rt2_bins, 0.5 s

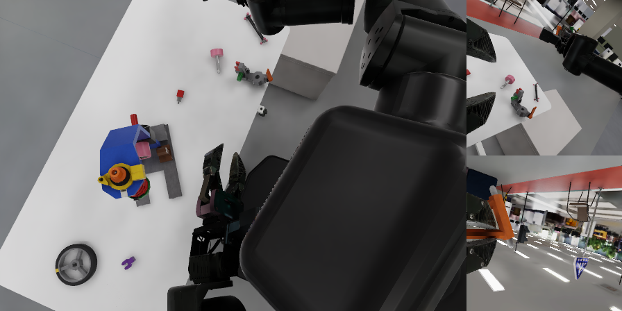R 503 -676 325, 73 -68 2, 15 19 97, 13. L 220 -95 314, 25 -88 -40, -78 6 -63, 42. Camera 161 16 958, 7 -16 -98, -93 -38 0

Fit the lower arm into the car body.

0 134 166 177 64 131 160 255 128 128 128 128 128 128 143
